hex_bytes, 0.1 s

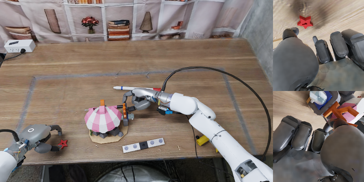R -53 790 458, -70 61 -36, 34 -15 -93, 0, tips -40 -160 226, -41 -165 226, -14 -138 140, 5 -143 133, 21 -150 124. L -327 828 319, 25 97 6, -22 0 98, 43, tips -70 142 222, -68 195 222, -32 150 130, -10 154 129, 2 168 110. Camera 875, 0 82 57, 100 0 0

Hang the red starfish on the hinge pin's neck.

800800800800800800FFF8008008008008008008008008008008008008008008008037FA85D800800800845800800800800800800800800800800800800800800800
